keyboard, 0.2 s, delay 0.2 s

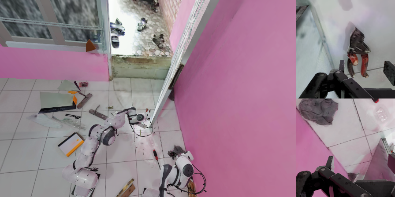R 433 1169 248, 12 88 47, -97 1 23, 87. L 216 1487 713, 26 86 44, -91 7 41, 68. Camera 1565, 14 83 54, 99 -17 0

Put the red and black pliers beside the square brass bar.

L> d1 f5 w4 e1
